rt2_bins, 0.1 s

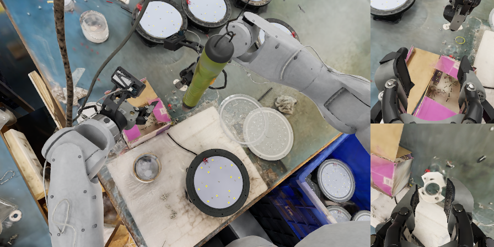R 549 -118 79, 13 43 -89, 30 -88 -38, 36. L 541 24 149, 35 -84 -42, -92 -38 0, 63. Camera 329 166 748, 14 -31 -94, -53 -82 19

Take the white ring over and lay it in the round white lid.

0 128 133 130 134 130 129 194 128 126 127 129 128 126 121
